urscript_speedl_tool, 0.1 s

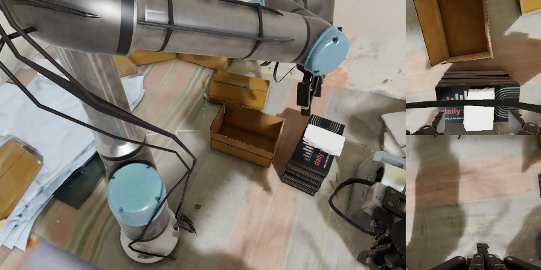R 287 497 163, -11 99 10, 56 -2 83, 1. L 288 479 549, 21 97 -15, 54 1 84, 87. Camera 702, 0 73 68, 100 0 0

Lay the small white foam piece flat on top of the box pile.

speedl(in_tool([0.000, 0.000, 0.000, 0.00, 0.00, 0.00]), a=5) # right
rq_move(255) # right
speedl(in_tool([0.089, -0.022, -0.072, 0.00, 0.00, 0.00]), a=5) # left
rq_move(0) # left
